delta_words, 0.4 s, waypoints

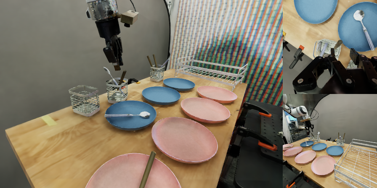R -86 127 545, 19 96 19, -11 21 -97, 38. Camera 319, 1 42 91, 100 -3 0

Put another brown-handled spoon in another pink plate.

R right 15 down 53 away 13 tipaway 2 cw 6 close 1
